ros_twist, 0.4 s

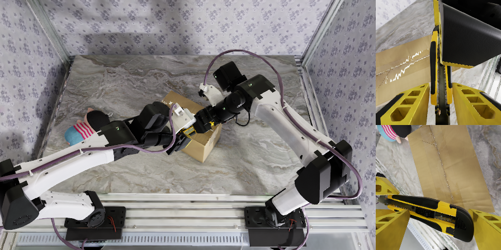R 259 -70 221, 10 48 -87, 61 -72 -32, 86. L 215 5 223, 42 -60 -68, -82 -57 0, 31. Camera -164 -9 923, 51 0 -86, 0 -100 0

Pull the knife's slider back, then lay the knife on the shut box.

right_twist: {linear: {x: 0.013, y: -0.022, z: 0.005}, angular: {x: 0.00, y: 0.00, z: -0.01}}
right_gripper: {position: 0.053}
left_twist: {linear: {x: 0.001, y: 0.001, z: 0.000}, angular: {x: 0.00, y: 0.00, z: 0.00}}
left_gripper: {position: 0.018}
